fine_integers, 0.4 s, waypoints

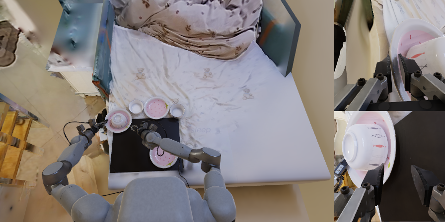R 540 194 75, 49 54 -69, -24 -67 -70, 38. L 620 404 38, 72 -37 -59, 0 -85 53, 11. Camera 60 -20 1367, 43 -3 -90, -4 -100 1
53989,19355,7498,-23200,5394,-4944,3768,61993,40431,3825,24021,2913,10282,1114

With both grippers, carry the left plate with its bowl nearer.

53981,19350,7485,-23187,5396,-4953,3646,60560,39878,3547,24074,2850,10134,0
